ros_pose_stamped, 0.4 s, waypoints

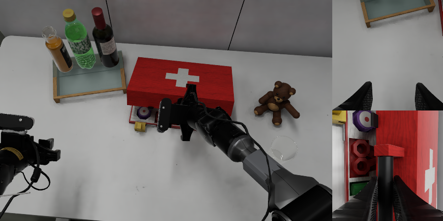R 394 -13 139, 50 38 -78, 85 -2 53, 15. L 233 296 225, 58 -2 -81, -3 -100 0, 43. Camera 4 -22 954, 42 4 -91, 10 -99 0
right_pose: {position: {x: 0.3936, y: -0.0135, z: 0.1387}, orientation: {x: 0.633, y: 0.699, z: 0.328, w: 0.059}}
right_gripper: {position: 0.0148}
left_pose: {position: {x: 0.2334, y: 0.2956, z: 0.2245}, orientation: {x: 0.951, y: -0.012, z: 0.307, w: 0.006}}
left_gripper: {position: 0.0426}

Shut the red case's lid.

right_pose: {position: {x: 0.3718, y: -0.0142, z: 0.0882}, orientation: {x: 0.655, y: 0.700, z: 0.285, w: 0.020}}
right_gripper: {position: 0.0089}
left_pose: {position: {x: 0.2334, y: 0.2956, z: 0.2246}, orientation: {x: 0.951, y: -0.013, z: 0.308, w: 0.006}}
left_gripper: {position: 0.0424}
